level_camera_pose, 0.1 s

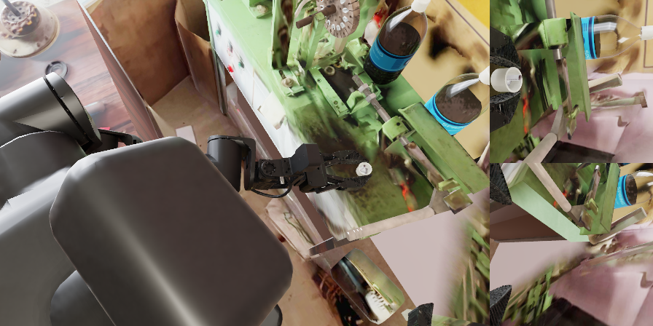R 382 676 -61, 48 61 64, 80 0 -60, 95. L 285 762 245, 97 20 13, 13 0 -99, 30. Camera 957, 0 95 32, 100 0 0
R596669235548561564580500440095 L571690311597520513513500401030

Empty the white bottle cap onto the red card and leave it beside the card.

L562689317596520518518501402019
